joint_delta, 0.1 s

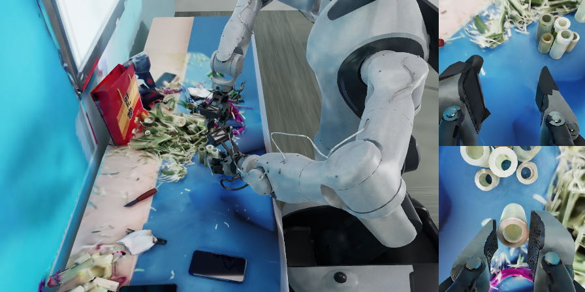R joints -161 50 137 -105 -2 0 28, 404 -102 99, 20 39 -90, 90 -44 0, 26. L joints 0 -27 37 -116 20 11 14, 398 116 165, 58 -69 -43, -77 -64 0, 41. Camera 388 916 942, 0 -74 -67, -100 1 -1

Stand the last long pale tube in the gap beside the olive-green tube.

R510533472512520503472489 L500500500500500500500501
